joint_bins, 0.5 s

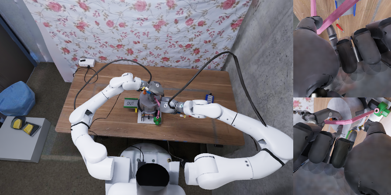R joints 106 -76 -159 -145 -31 23 18, 385 -94 324, 51 -17 -85, -38 -92 -4, 22, tips -57 -147 228, -55 -177 229, -21 -142 134, -1 -145 130, 17 -145 120. L joints -4 42 55 -102 9 -25 -48, 464 -44 277, -2 1 -100, 55 -83 -2, 10, tips -72 157 213, -72 177 214, -35 150 115, -15 151 116, 7 157 113. Camera -93 26 1264, 51 0 -86, 5 -100 2

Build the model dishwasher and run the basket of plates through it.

118 118 116 150 173 126 130 68 128 128 128 128 128 128 128 128 128 128 128 128 128 128 128 131 128 130 130 132 124 132 0 128 128 128 128 128 128 128 128 128 128 128 128 128 128 128
